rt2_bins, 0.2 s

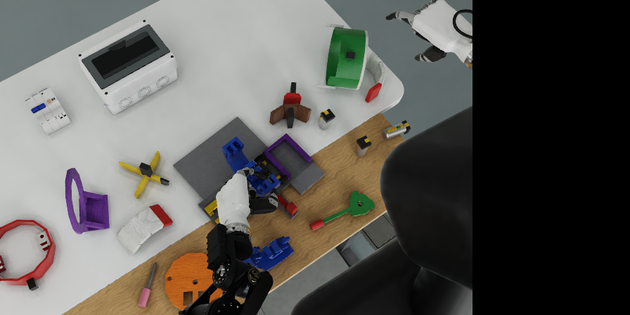R 435 -397 264, 31 60 -74, 78 29 56, 92, tips -118 90 152, -124 198 155, -106 114 121, -122 112 104, -143 110 95. L 354 -34 130, 5 -96 -28, 100 6 -4, 25, tips 48 113 187, 51 174 197, 52 125 145, 71 130 131, 93 133 126. Camera 27 244 1173, 36 -22 -91, -52 -85 0

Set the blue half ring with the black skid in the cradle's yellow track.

0 128 128 128 128 128 128 0 128 128 128 128 128 128 128 128 128 128 128 128 128 128 128 127 127 122 128 129 128 255 128 128 128 128 128 128 128 128 128 128 128 128 128 128 128
